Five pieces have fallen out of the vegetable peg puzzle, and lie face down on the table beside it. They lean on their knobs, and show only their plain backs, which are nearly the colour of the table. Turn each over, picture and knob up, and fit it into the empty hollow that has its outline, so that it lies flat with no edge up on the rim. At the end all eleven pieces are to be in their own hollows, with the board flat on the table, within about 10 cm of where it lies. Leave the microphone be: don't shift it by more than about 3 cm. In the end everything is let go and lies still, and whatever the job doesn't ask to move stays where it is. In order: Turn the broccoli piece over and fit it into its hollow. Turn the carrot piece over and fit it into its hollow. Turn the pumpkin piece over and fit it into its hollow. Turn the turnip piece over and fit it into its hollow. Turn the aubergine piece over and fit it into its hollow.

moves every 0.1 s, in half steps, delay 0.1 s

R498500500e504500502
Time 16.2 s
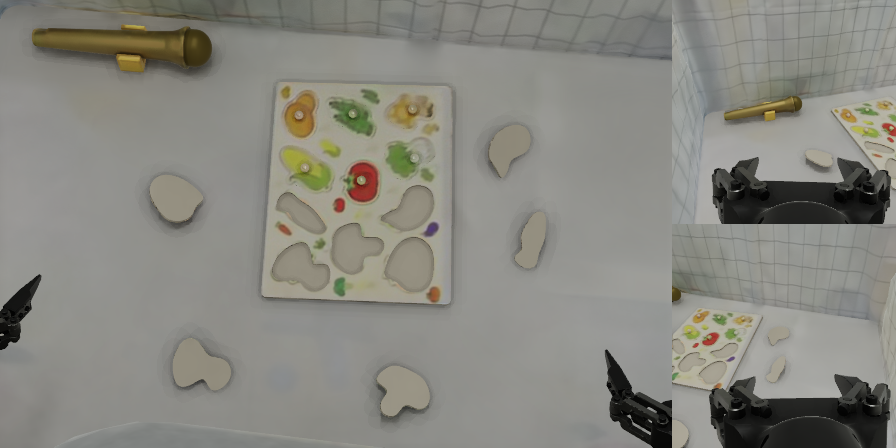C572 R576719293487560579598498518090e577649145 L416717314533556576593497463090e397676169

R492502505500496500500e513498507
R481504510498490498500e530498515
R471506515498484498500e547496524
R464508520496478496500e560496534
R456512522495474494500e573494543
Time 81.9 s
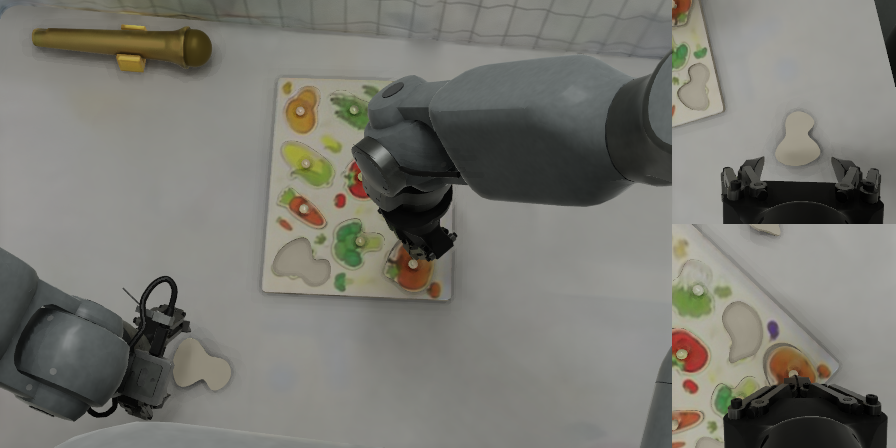C572 R524764327507599491565489425000e565616304 L453761294517597515470520407077e388621308

R494474501508504499524
R494488501506502499520
R496502498504502502506
R500506498
R501504494
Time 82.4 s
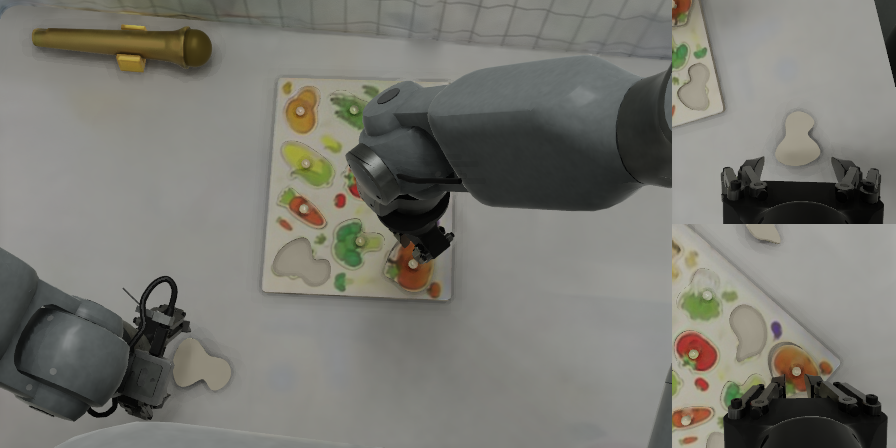C572 R523761327507600497563493423023e566613303 L453761294517597515470520407077e388621308

hold
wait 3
R502514498
R502524498502498500500
R504524498
R502520500
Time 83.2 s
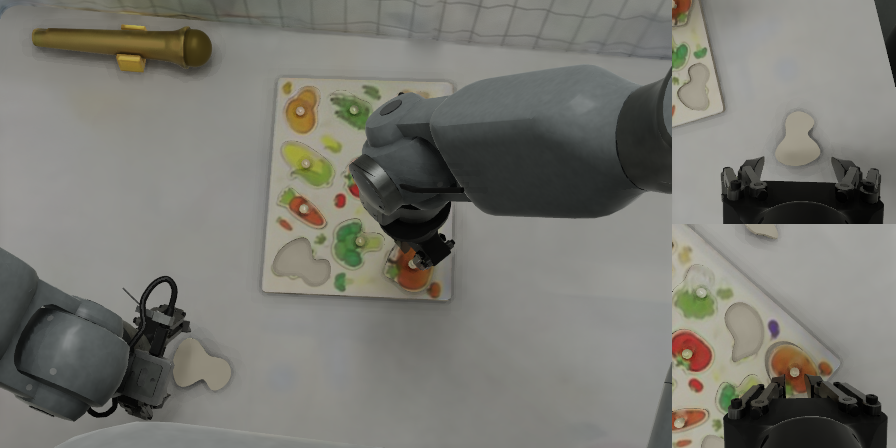C572 R523764326506600497563494423023e567615303 L453761294517597515470520407077e388621308

R500518502
R500516502502498500500
R498512500
R498512500
R498514500
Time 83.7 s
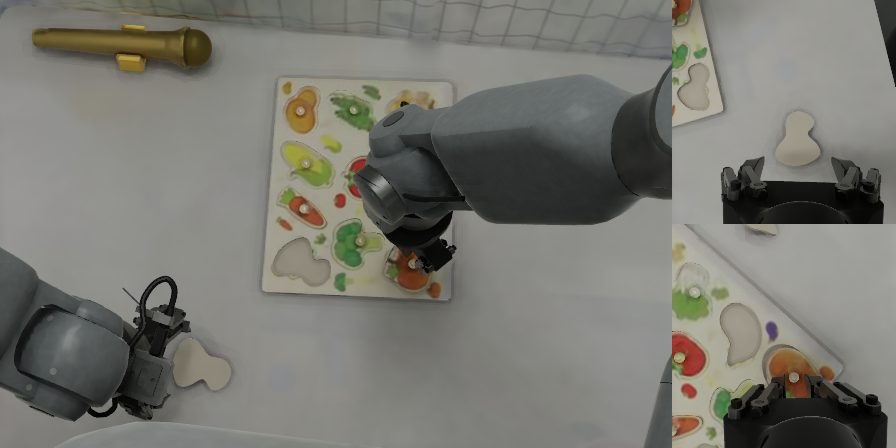C572 R524768326506600498564494423023e567618304 L453761294517597515470520407077e388621308

R498514502
R498508502
R496504502502498500477
R496500502502498500477
R496500498500500500486
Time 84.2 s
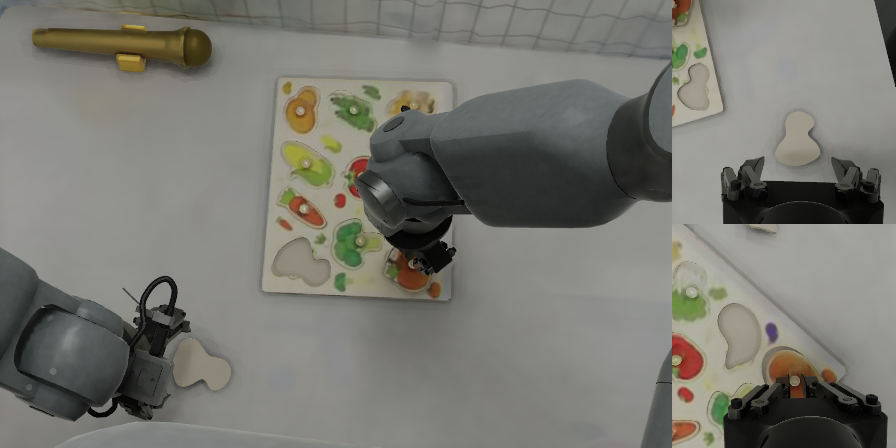C572 R524770326506600499564495423013e566619304 L453761294517597515470520407077e388621308

R496500498500500500492
R496500498500500500492e488494503
R496500498500498500492e488494503
hold
hold
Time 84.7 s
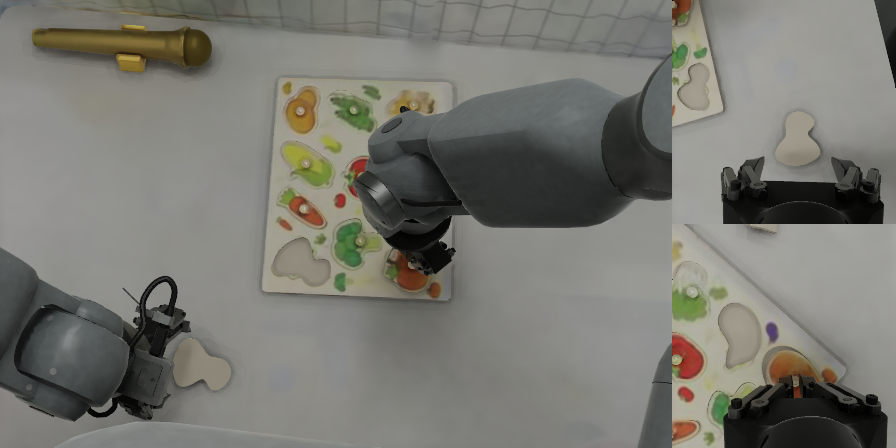C572 R524770326507600499564495423010e565619304 L453761294517597515470520407077e388621308

hold
hold
hold
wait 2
R500492500496500500492
R500486500494500501492
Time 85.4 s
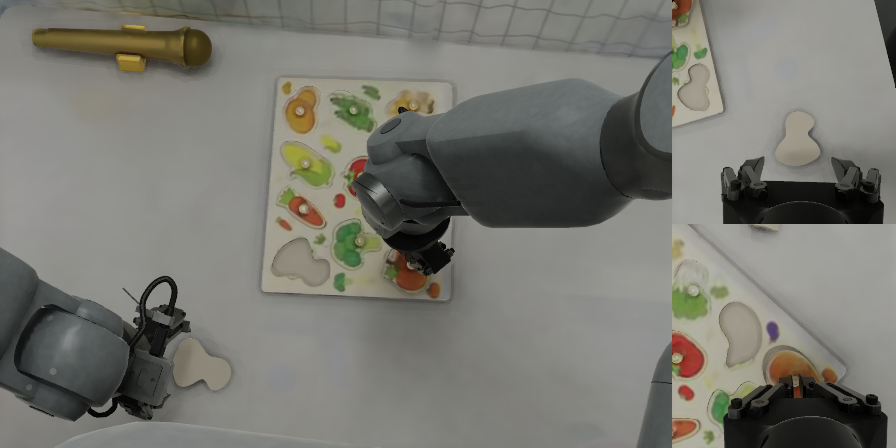C572 R524770326506600498564494424010e565618304 L453761294517597515470520407077e389621308

R503486512496500500492 Le536480519
R503486514496500500492 Le548474523
R503486514494500501492
R503484514494500501492
R504492516494500501492 Le548478519
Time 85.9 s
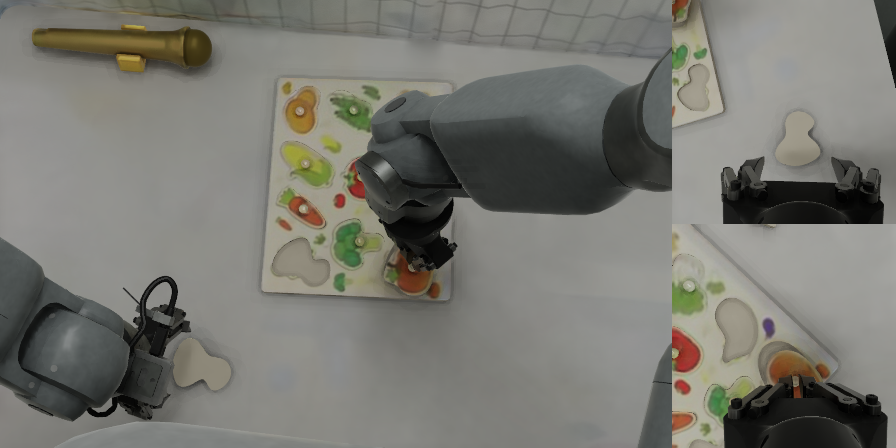C572 R524768325506599491565490425010e565617304 L453761294517597515470520407077e394618311

R504498516494498501492 Le563470524
R501502514 L496498502
R501500508
R500500504
R501498506
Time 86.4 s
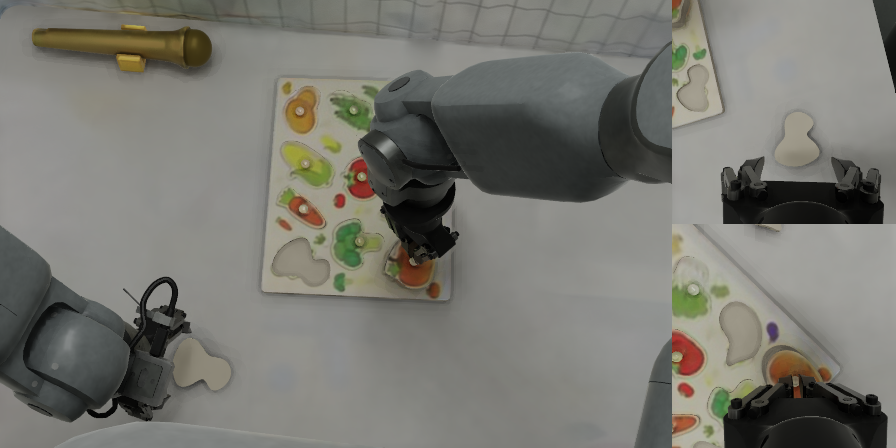C572 R524767327505599488566487426010e564618305 L453761294517597515470520407077e399616313

R501498506
R500498504
hold
hold
R500508502500502500509
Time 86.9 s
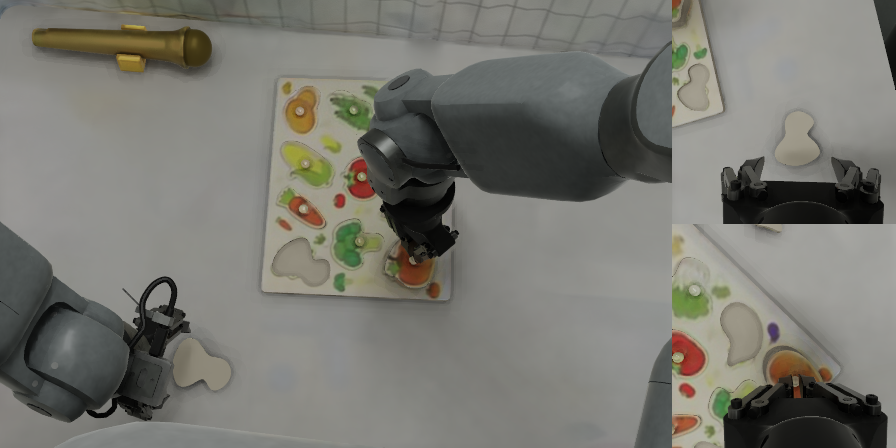C572 R524767327505599488566487426010e564618305 L453761294517597515470520407077e400615313

R502516502
R502518500
R500512500
R502510500
R502506502
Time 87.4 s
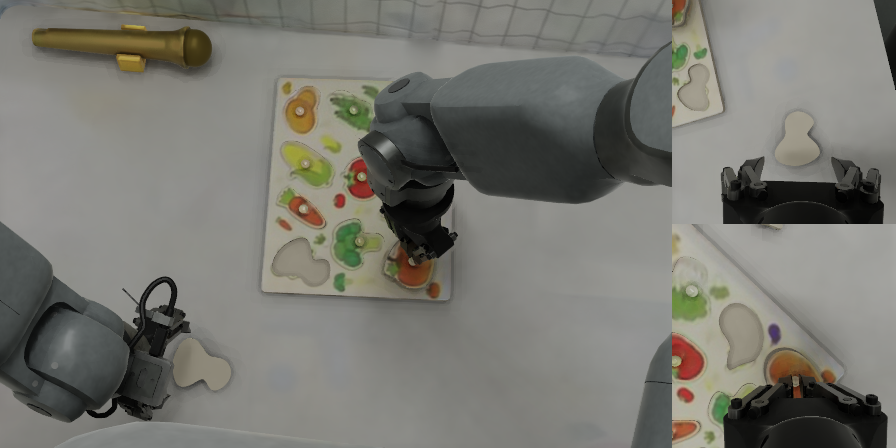C572 R524769327505599488565488425010e564620305 L453761294517597515470520407077e400615313

R502504504
R502504504502500500500
R502504504504500500500
R502504500508500497500
R502504498510498499500
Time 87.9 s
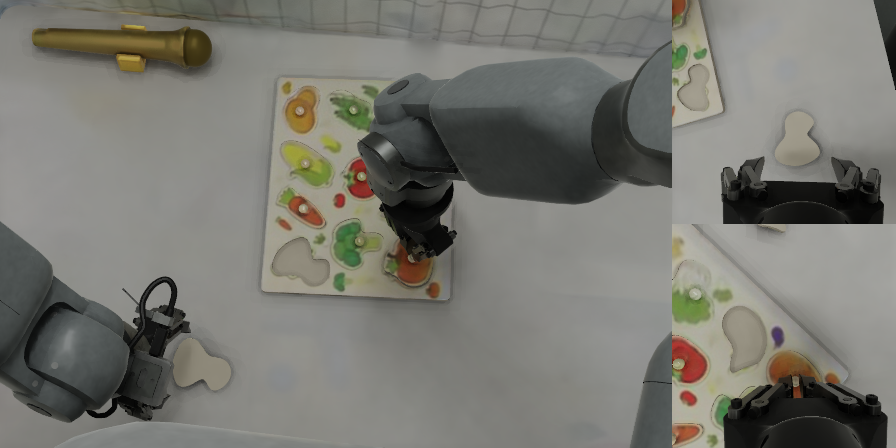C572 R524770329505599490565489425010e564620305 L453761294517597515470520407077e400615313

R502504496510498499500
R504504498512500499500
R506504497512500499500
R506504497512500499500
R506504497508502499500
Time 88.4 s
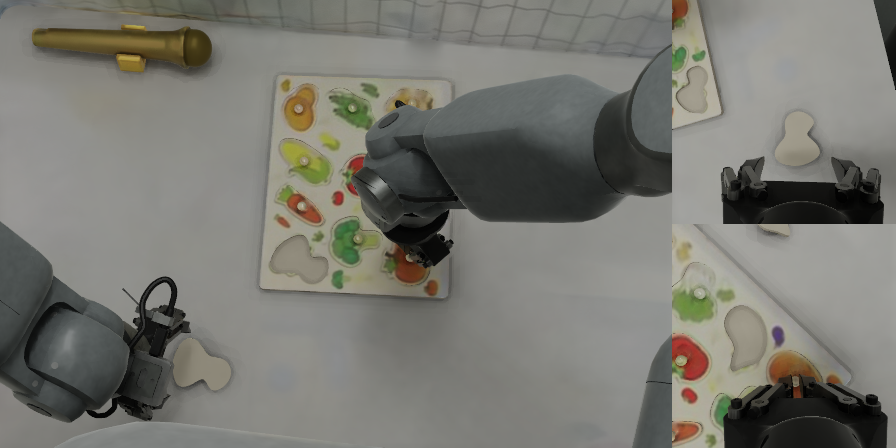C572 R524771329507600501566497425010e564619305 L453761294517597515470520407077e400615313

R506502497
R506502497
R506502497
R506502497
R506502497
R506502497
R506502497
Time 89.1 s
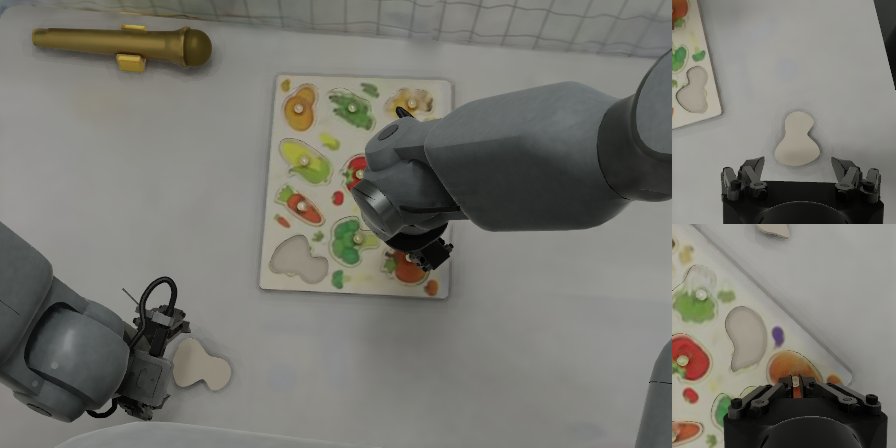C572 R524771329506600504565499424010e565619305 L453761294517597515470520407077e401615314

R506502497
R506502497
R506502497
R506502497
R506502497
R506500497498500500514 L502516502
R506500497498500500514 L504530504
R502494500500500500511 L507534505e538524518
R496488502 L509530507e544518518
R496478502 L503526506
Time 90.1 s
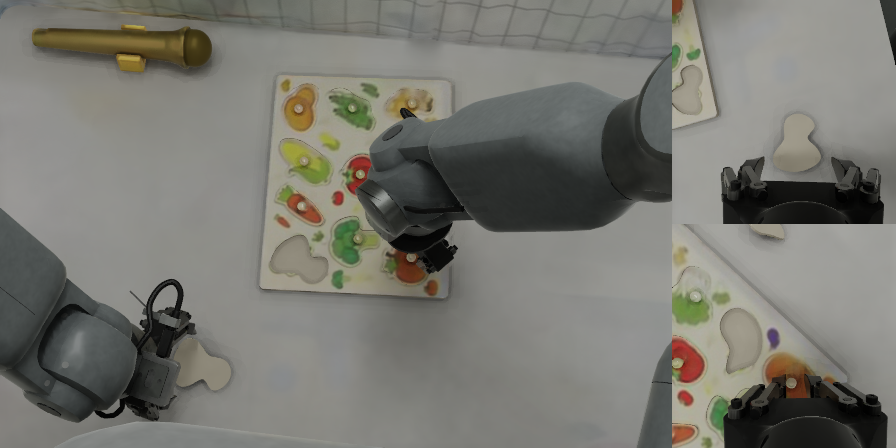C572 R525771328507600503565498424023e565618304 L454766295518597515471520406077e404619316

R496470502 L500524502
R496468502 L502520502
R494470503e496470496 L504518504e533510511
R496472502e494472497 L504510504e535500511
R496474502 L498506502
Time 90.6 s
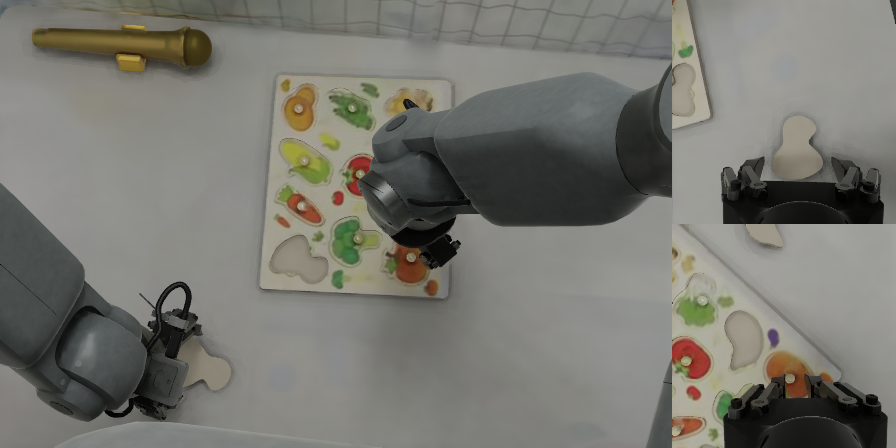C572 R525765329507600503565498424024e566613303 L455771295518597515471520406077e410622318

R492482501 L496502502
R492486499
R492486499
R492484499 Le517496504
R492484501 Le517496504
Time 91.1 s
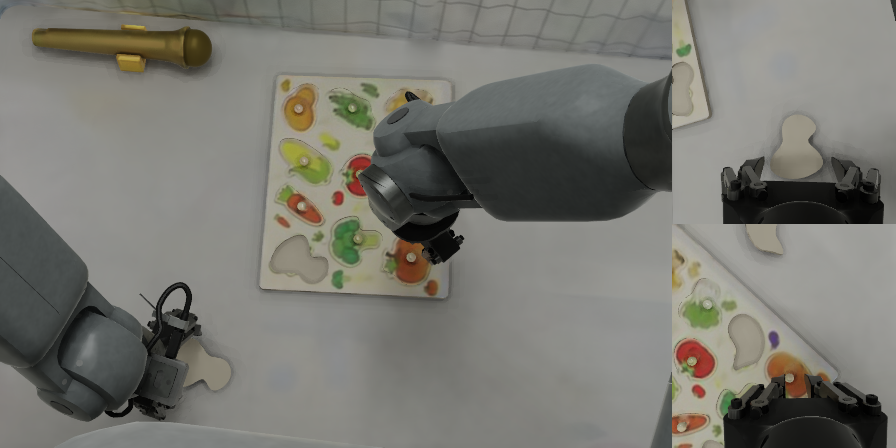C572 R525762329507600504565498424024e566610302 L455771295518597515470520406077e412622318

R492484501
R494486499
R494490499 L500500500500498500460
R494494499 L500500500500498500460
R494496501 L502500500500500500460
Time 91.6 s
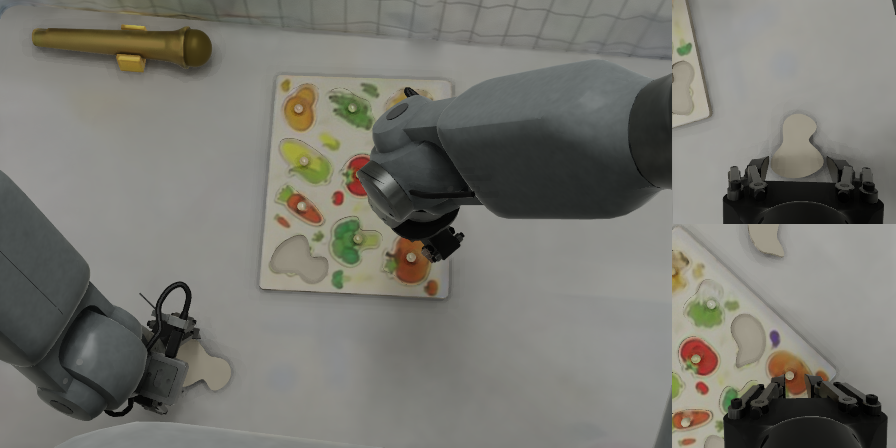C572 R525759329507600504565498424024e566608302 L454771295517597515471520406062e414621319

R494496501 L502500500500500500460
R496498500 L502500500500500500460
L502500500500500500460
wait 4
R496490504496504504500 L500486502498498498490
R493482509491510511500 L502474504
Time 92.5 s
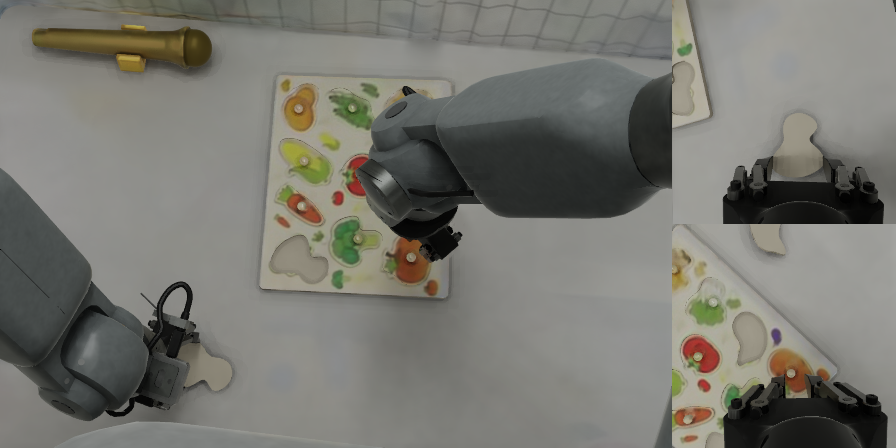C572 R524759328506600502565498424024e567608302 L455771295517597515471519406057e413620318

R490472521489516515500 L507458513489490491490
R488468525489518515500 L512452515481482486490
R487466527490518517500 L516448537478476484490
R484466526490518517500 L520452542476476484490
R486468525488520517500 L525456552478476482490
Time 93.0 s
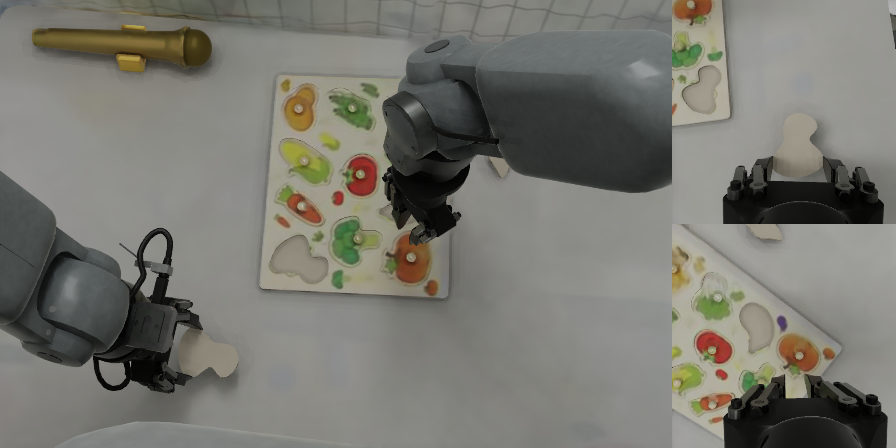C572 R520752331492599491556497417024e573608299 L458761298526597502485506401057e405609314

R484472522488520517500 L527460552478478482490e445484471
R486476521488520517500 L525466550478476482490e447498475
R486478517488518517500 L527468550478476482490
R486478517488518517500 L523474546478476482490
R485480515488518517500 L523474546478476482490
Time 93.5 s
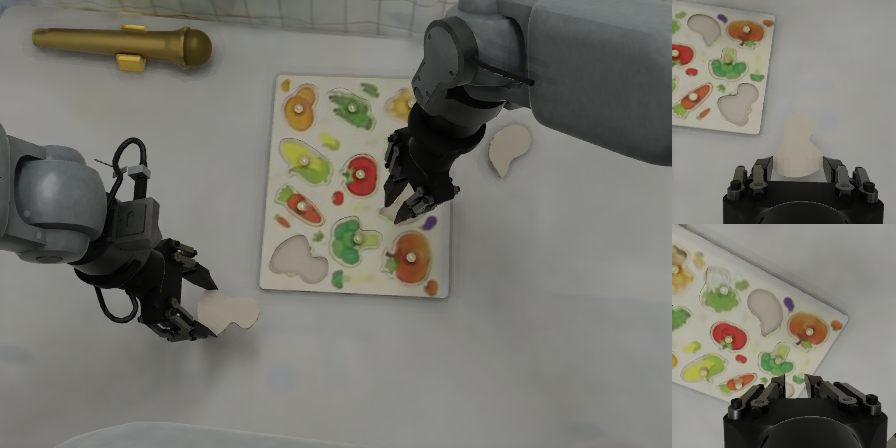C572 R515744334475595482542494410024e579611297 L465752307542590488505484401057e394606308

R485484515488520517500 L520480540476476482490
R485484513486520517500 L520480540476478482490
R485486512486518517500 L518484538478476482490
R485488513488518517500 L518484536478476482490e471540491
R485490512486518517500 L515486531476476482490e473544493
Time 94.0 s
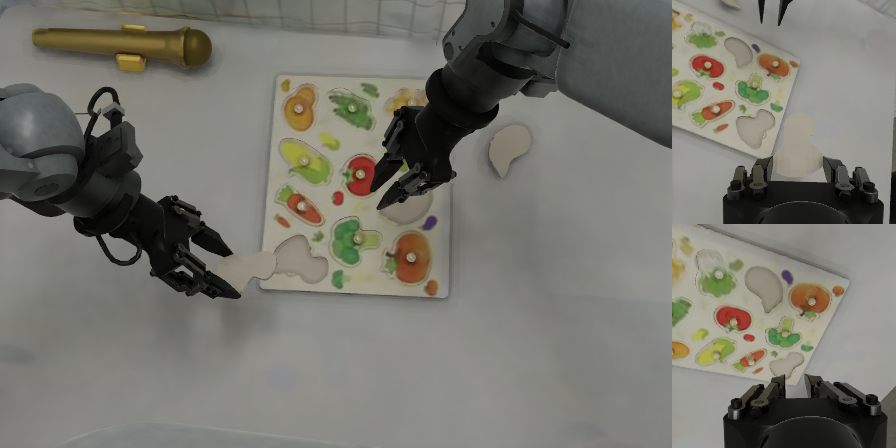C572 R510739337457587476529488405024e583617296 L471746316560578480520461410057e389611307

R485492510486518517500 L515486533474476482490
R485494510487518515500 L513488529474478484490
R485494508485518515500 L511490529476478484490
R487494507486518517500 L511490527476476482490
R489498507486520517500 L510492525474476482490
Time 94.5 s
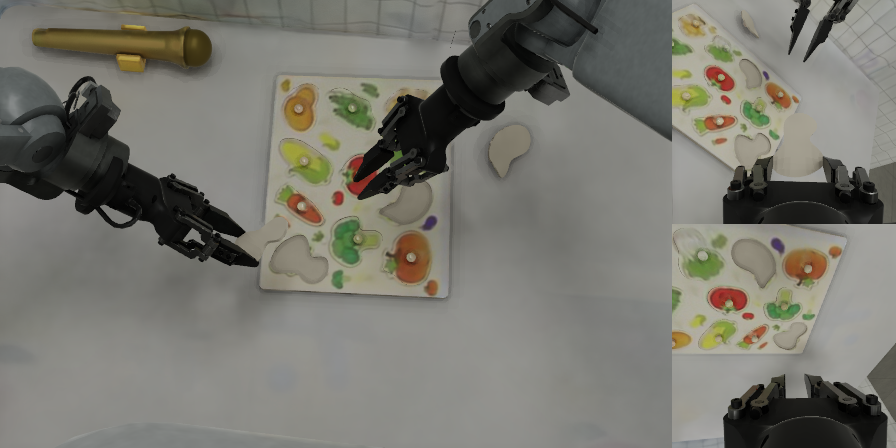C572 R505736339440575473517480404024e586624295 L476741322575562477529438427057e385621306

R488500505486520517500 L508494521474476484490
R486500505485518515500 L508494521476478484490e483546490
R488502503485518515500 L508492519476478482490e483548488
R488502503486518517500 L510492521474476482490
R490504501486518517500 L508494517474476482490
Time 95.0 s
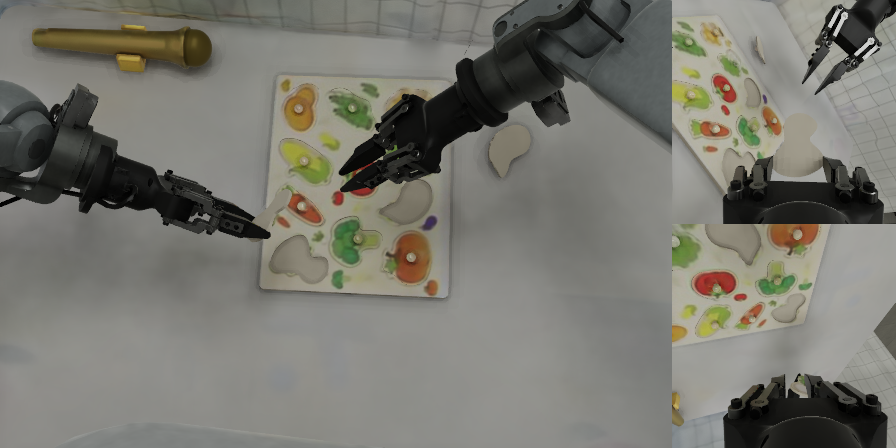C572 R501734340425561476506469405024e589632294 L480738328588544482530419450057e382632304

R490504503485518515500e505530493 L508494515474478482490
R490504501485518515500e505528493 L505496514474478482490
R492506501485518515500 L508496515474476482490
R492508497484518518500 L505496514474476482490
R492508499486518517500 L505496512474478482490
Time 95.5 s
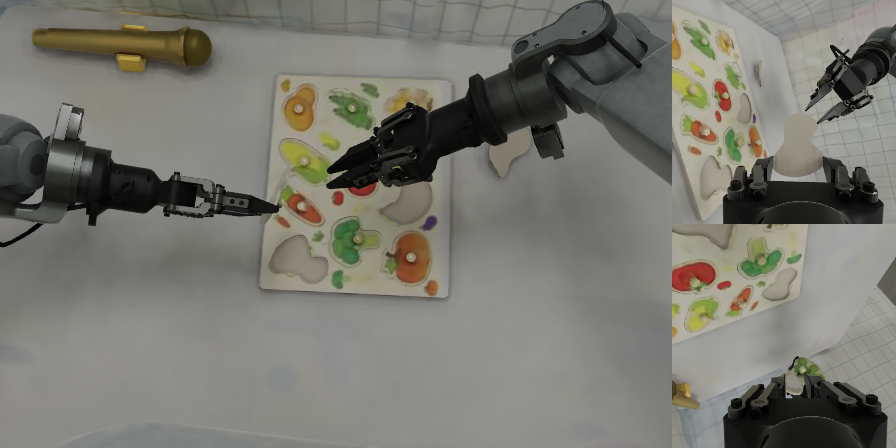C572 R497733341413546481497458409024e591639291 L483736332596526494524406476057e381641302

R492508499486518517500 L505496512474478482490e486540479
R494508501485518515500 L503496510476478484490e486538477
R498508498491510509500 L501498506485486489490
R498508498491510509500 L504498504485488489490
R494502503489512513500 L507494509481482486490
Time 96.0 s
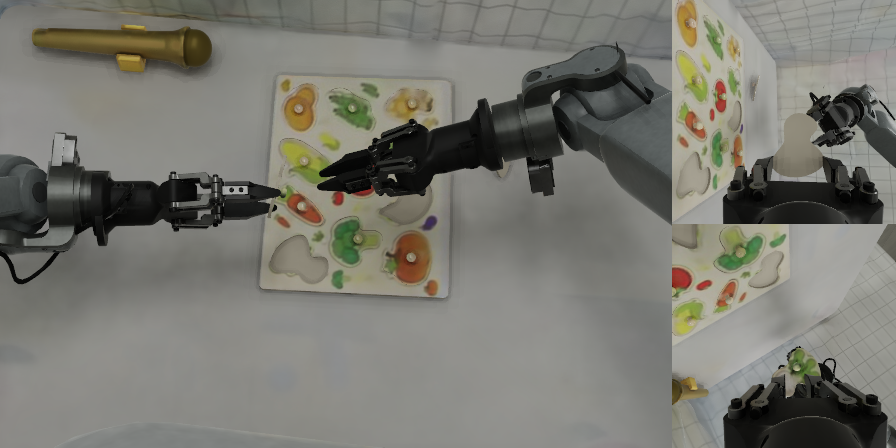C572 R494733341406532489492448415024e593647288 L484735335599513507513401498057e379649299

R498508498491510509500 L504498502485488489490
R498510498494506505500 L504498500485490489490
R494506501496506504500 L503494510483484488490
R494504499 L502500502487490491490
R498504496 L501500494496498496490
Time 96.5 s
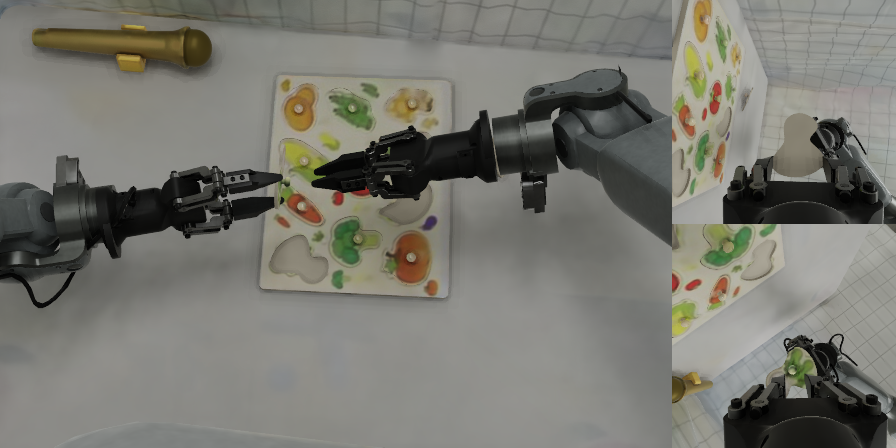C572 R493734341404526494490443419024e594651287 L485734338598505519502401513057e378653297

hold
hold
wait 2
R488506499
R476510498
R471508495
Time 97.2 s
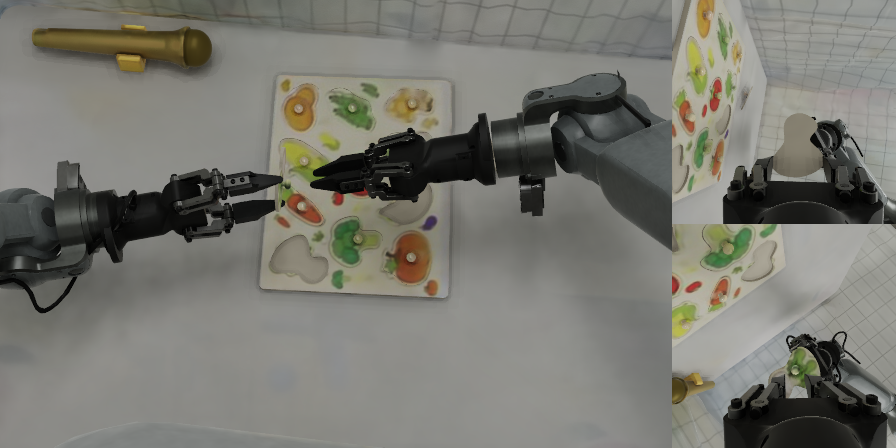C572 R493735341404526495489442419024e594652287 L485734337598504519501401514057e378654297

R469504493
R474502497
R476502496
R480502496
R480502496
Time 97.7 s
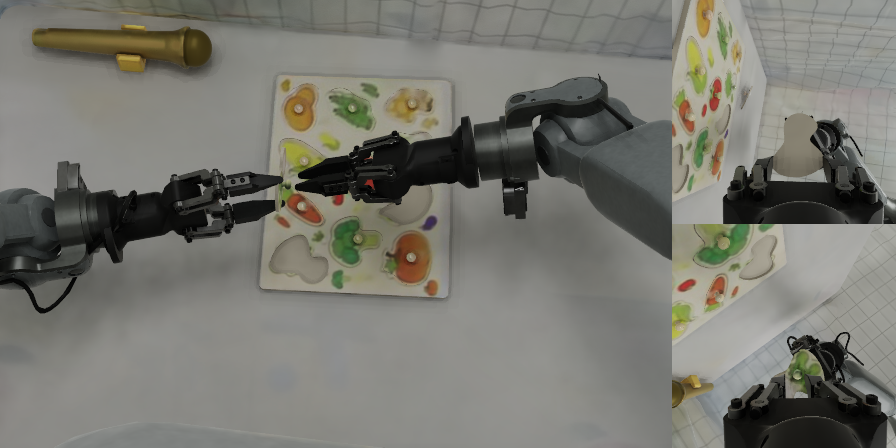C572 R488736341404526495489442419024e592653288 L485734337598504519501401514057e378654297

R478502496
R477502494
R481502494
R487500495500498502477
R490500497500498502477
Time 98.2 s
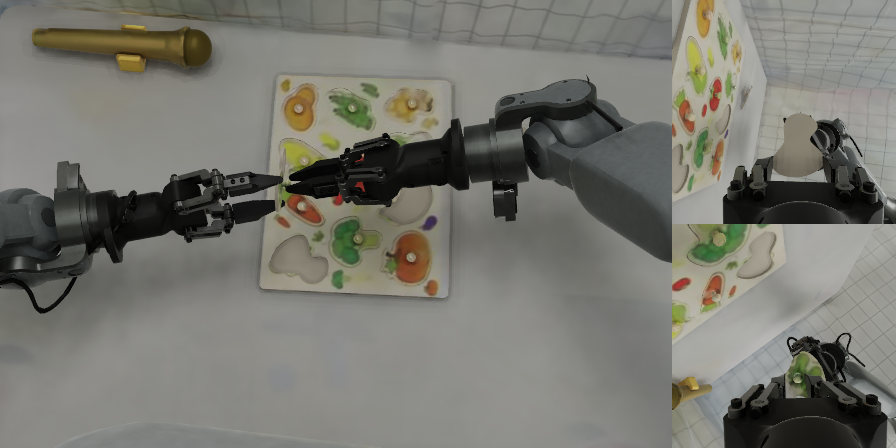C572 R486737341403526495489442419020e591653288 L485734337598504519501401514057e378654297

R492500499500498500485
R494502501500500500491
R494502501500500500491
R494502501500500500491
R496502500
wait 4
L502498500500500500517
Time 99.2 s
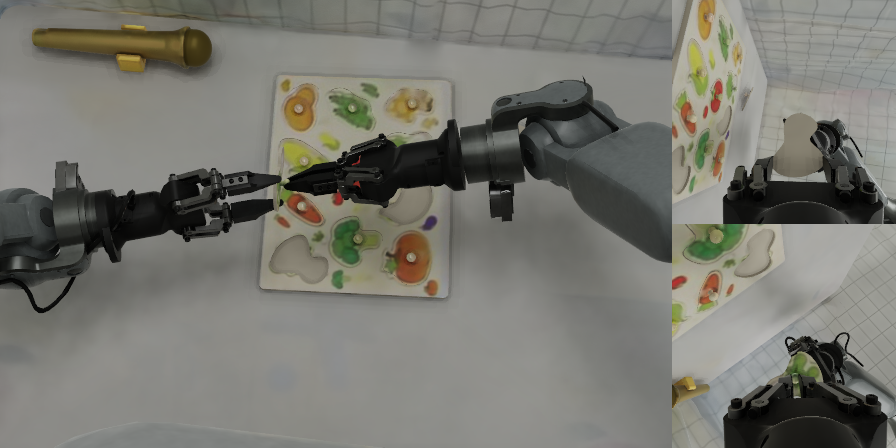C572 R485736340403525494490442419010e590654289 L485734337598504520502401514057e378654297

L502498500500500500517
L502498500500500500515
L496502504
L495502507
L494502505
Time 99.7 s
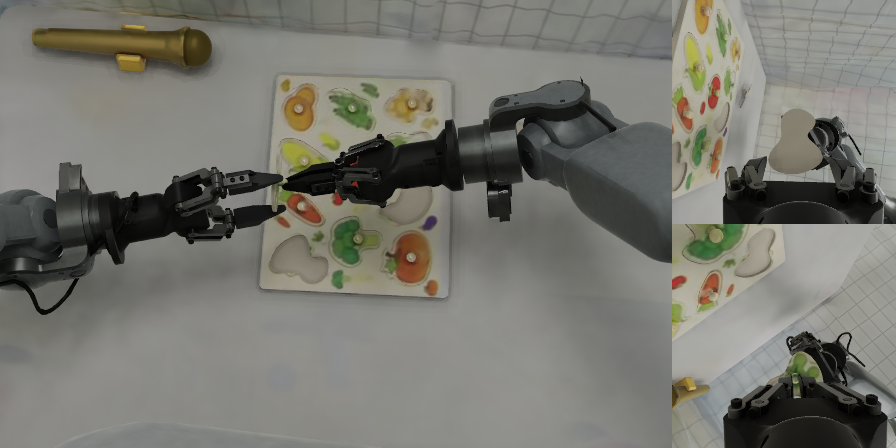C572 R484737340403525494490442419010e590654289 L486733337598504519501401514072e378654297

L494502505
L494502503
L494502501
R510498499 L480500496
R520496498498502498491 L465498493
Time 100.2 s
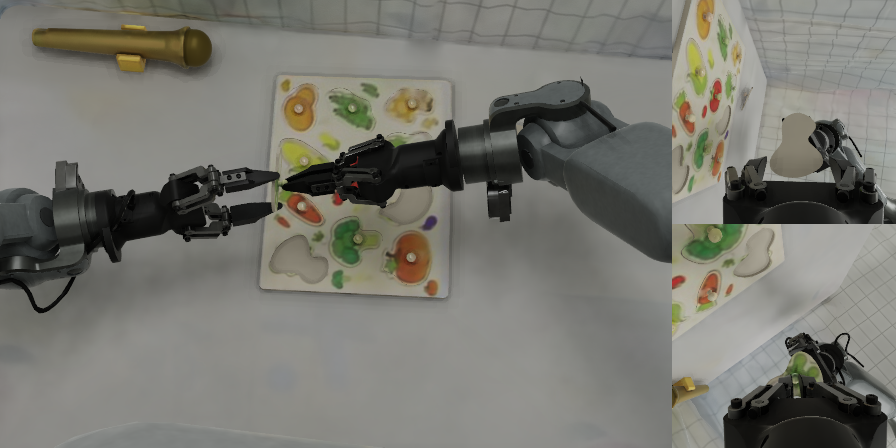C572 R484736340403525494490442419010e591654288 L484733337598504520501401514072e378653296

R527504493491510493491 L459498494
R529514489483520490491 L461498494
R522520480477524488491 L463496496498500500460e480496480
R516522476475526486491 L464498498498500500460e480498482
R508520477477526486491 L468496503500500500463
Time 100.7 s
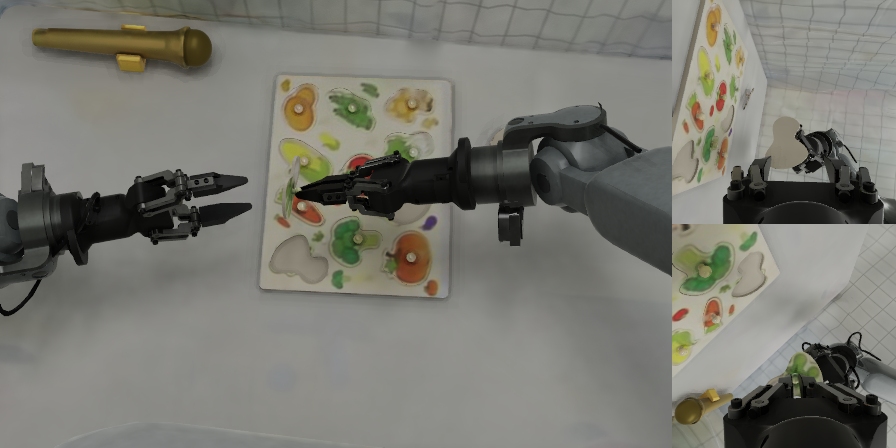C572 R488740338405532504475434429010e597650284 L475732336598504519501401514052e373651293

R504520480477526486491 L472494503500500500482
R502520480475526486491 L472492505500500500493
R502520480475526488491 L474494505
R500520482475526488491 L476496504
R500520484475526486491 L478496504
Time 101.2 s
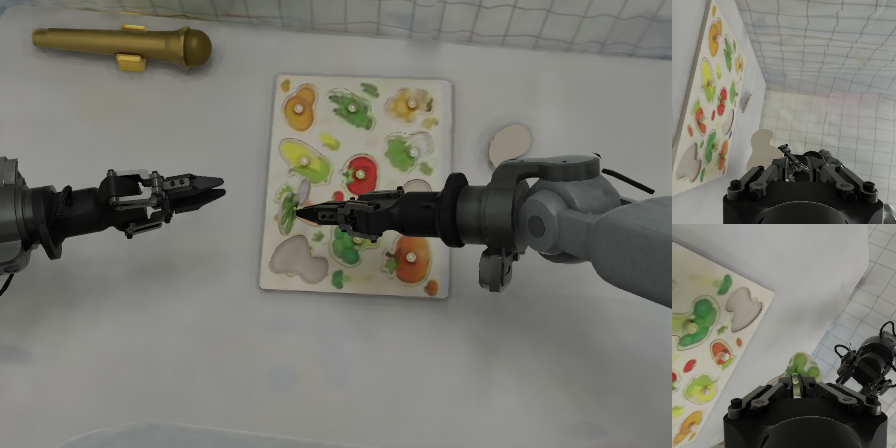C572 R489746335413546518452426454010e604646278 L469730338598504520501401514025e371650291

R498516484477526486491 L480494506
R497514486477526488491 L480494506
R497514486477526488491e500486504 L482494506
R497514490477526486491e497486508 L484496506
R493514487477524486491 L487496507
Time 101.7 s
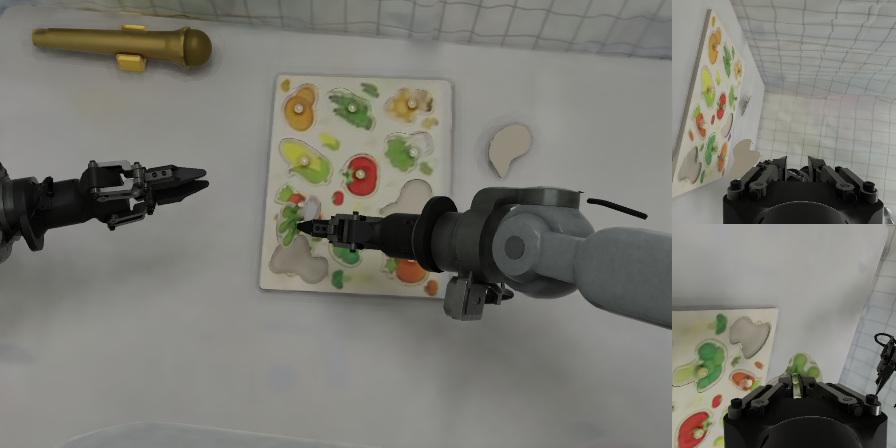C572 R490752332426561527434426486010e606645277 L464729340598504520501401514025e369649290

R487510487477524488491 L489494507
R487510489477524488491 L492498503
R487510491477524488491
R485510491477522488491 L498502496e507494509
R485510491477522488491 L500502496e507494509
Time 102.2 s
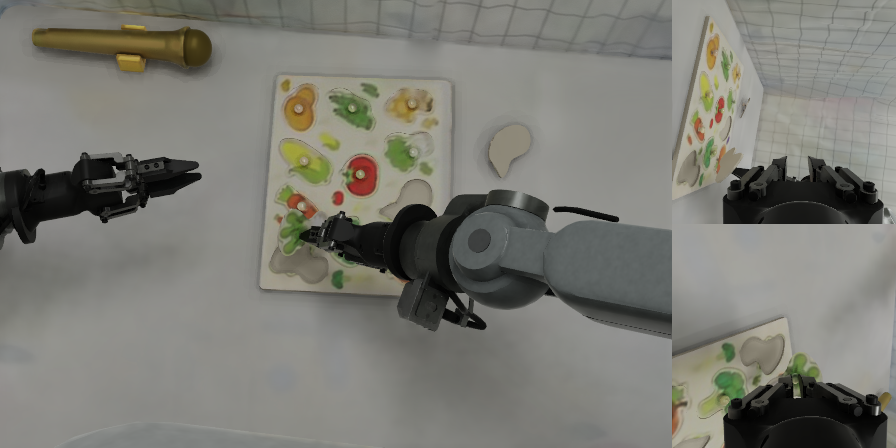C572 R490757330441576528426435519010e603644280 L462728341598504520501401514025e369648290

R485508493477524488491 L502502498
R485508491477524488491
R485508491477522488491
R487510493477522488491
R490510499479524486491
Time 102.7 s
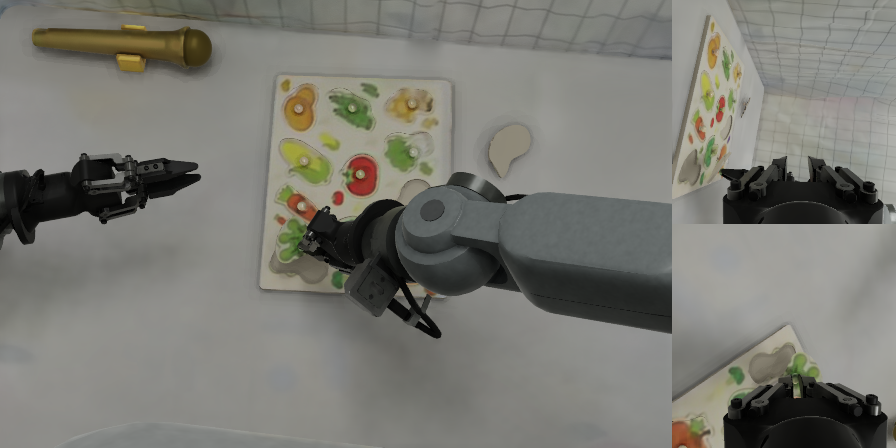C572 R489760328457587522427452549010e597646286 L462728341598504519501401514025e370647291

R490510499479526486491
R486510497477524488491
R488510499477524488491
R490510501477524488491
R490510499477524488491
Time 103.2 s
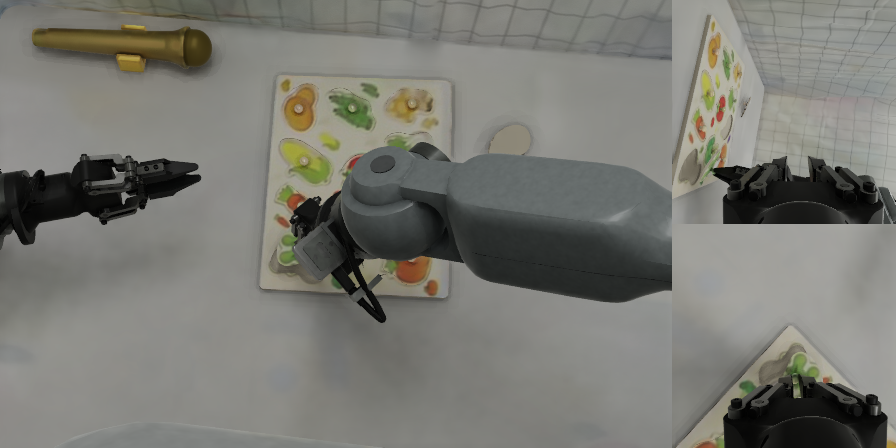C572 R489763327472595511438474574010e587648292 L462728341598504519501401514025e370647291

R492510501477526486491e449500531 Le507494509
R490508501477526486491e445496531 Le507494509
R492506505481522488491
R494508505483520488491
R492508503489512493491
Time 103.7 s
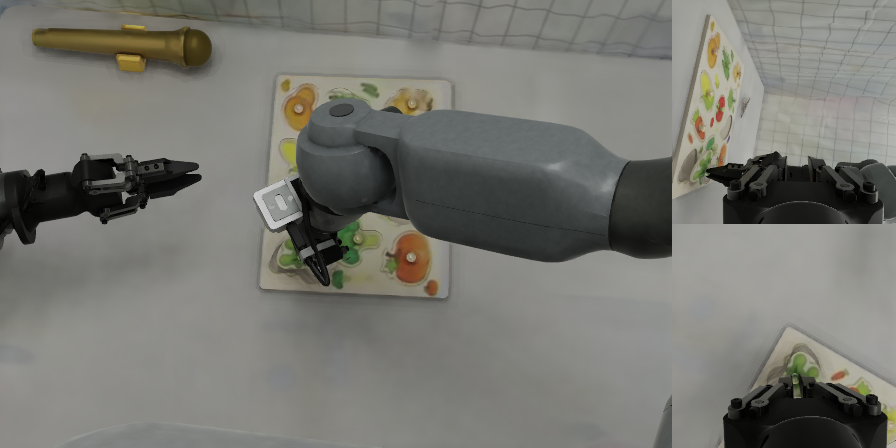C572 R489765327484599495455497589010e577649298 L463728341598504519501401514025e371646292

R490508503
R496506498
hold
Re494492505
Re494492505
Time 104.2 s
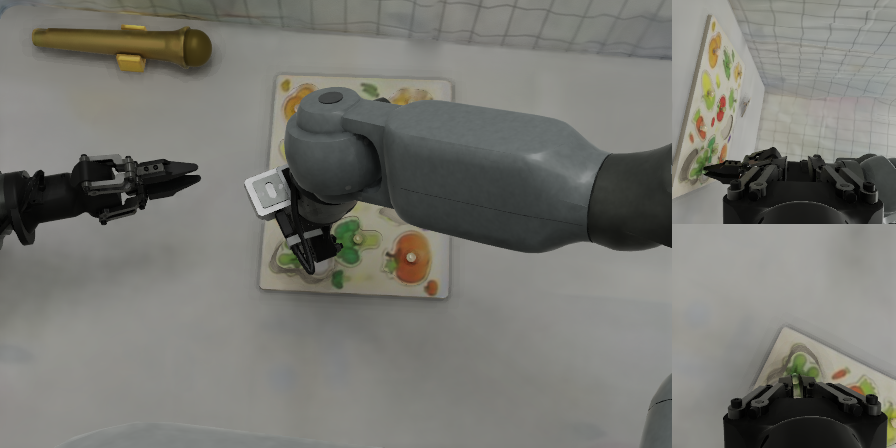C572 R489767327486599493459501591010e574650299 L462728341598504519501401514025e371646292

hold
hold
hold
R498508500498500500509
R498514500
R498516496
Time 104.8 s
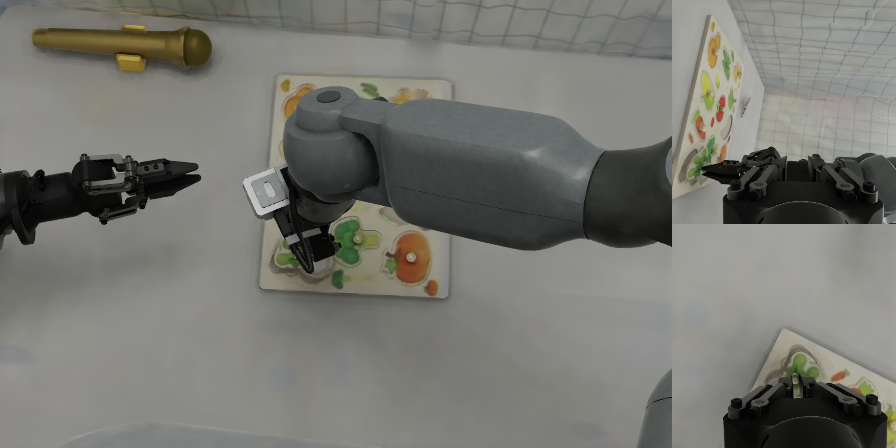C572 R488767327486599493458501591010e573649300 L462728341598504519501401514025e371646292

R497514494
R500510496
R500506498
R498504498
R496504496500500502500
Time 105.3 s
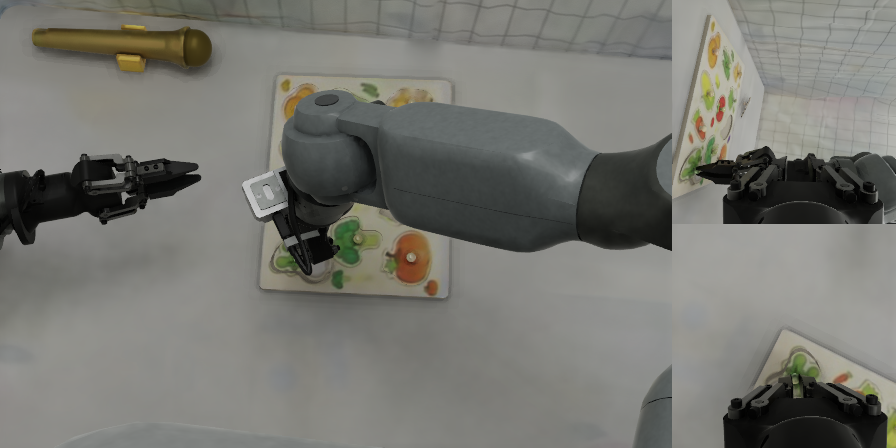C572 R488769327486599492458501591010e572650300 L462728341598504519501401514025e371646292

R496504496498500504500e498490502
R497504494497500506500e506490499
R504504500497500508500
R504504502497502510500
R510506503495504513500
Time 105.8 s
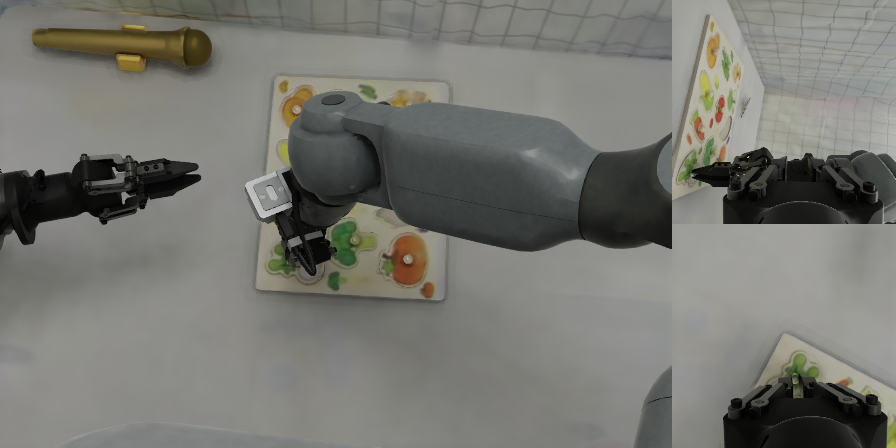C572 R486770326480598490457500590011e573650300 L462728341598504519501401514025e371646292

R508506503495502513500
R508506503495504513500
R508506503497504506500
R510504503
R510504501
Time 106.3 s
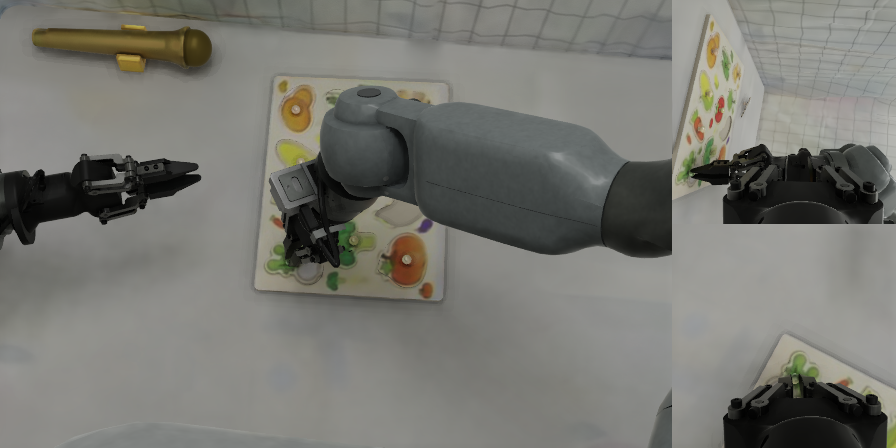C572 R485770326472595487457500590011e577652298 L462728341598504519501401514025e371646292

R510504501
R510504501
R510504501
R508504501
R506504501
R506504501
R506504501
R504504500
R504504500
R504504500
R504504500
R504504500
R504504500
R504504500
R504504500
R504502500500500498514
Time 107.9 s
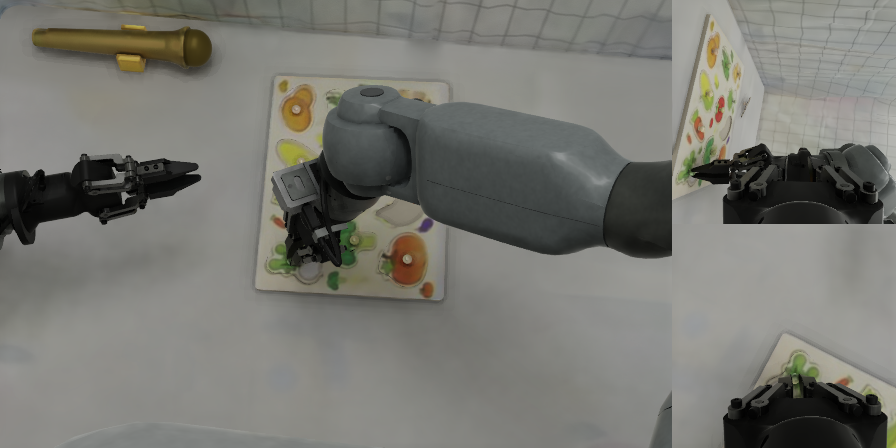C572 R486770326471595487458500591011e577652297 L462728341598504519501401514025e371646292

R504500500500500498514
R502494500500500500511
R496486500
R505466506
R513448511
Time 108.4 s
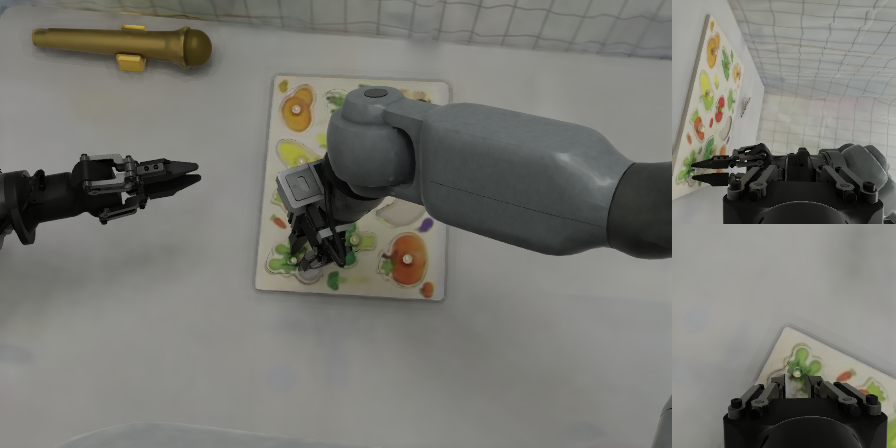C572 R488770326473595487458501591024e578651297 L462728341598504519501401514025e371646292

R535446525500504502500
R549452529500508504500
R553460529500510504500
R555466529500514502540
R555470531500516502540
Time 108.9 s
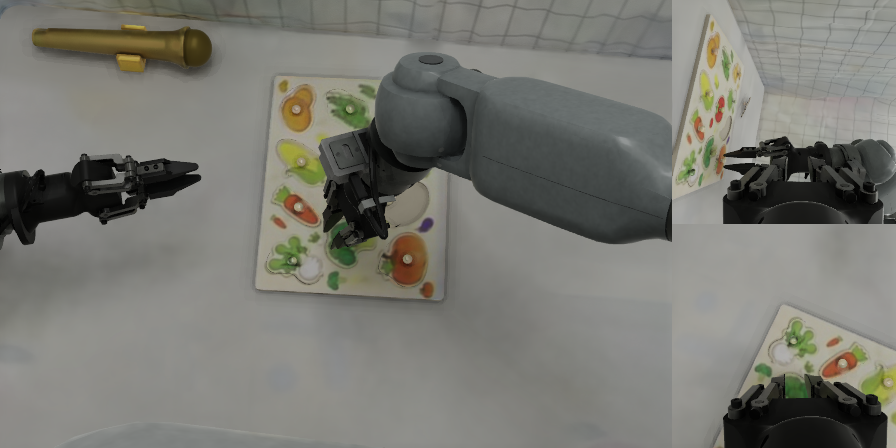C572 R499761332471595488464501593029e587645293 L462728341598504519501401514025e371646292

R559472532500518504540
R561474532500520504534
R564476534500520504523e536478474
R560478534500518502512e530480477
R564482536500520502500
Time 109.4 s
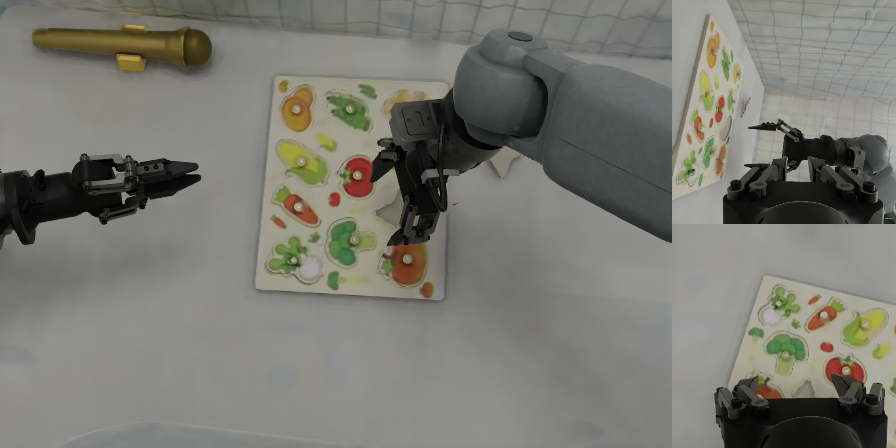C572 R515756338468594493479501598085e596642287 L462728341598504519501401514025e371646292

R562484534500522504500
R551486531500518502500
R549488531500520502500
R551488533500524504500
R541490526500518504500
